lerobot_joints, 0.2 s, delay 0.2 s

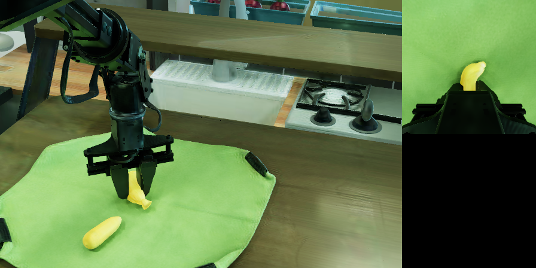R joints 11 25 10 0 56 -28, 348 62 20, 0 0 -100, 61 -79 0, 18. Camera -151 -199 404, 82 29 -49, 34 -94 0
{"j1.pos": 10.5, "j2.pos": 24.7, "j3.pos": 9.5, "j4.pos": -0.2, "j5.pos": 55.8, "j6.pos": -27.7, "grip.pos": 32}

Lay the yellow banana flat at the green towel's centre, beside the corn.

{"j1.pos": 10.6, "j2.pos": 24.7, "j3.pos": 9.5, "j4.pos": -0.1, "j5.pos": 55.8, "j6.pos": -27.7, "grip.pos": 100}
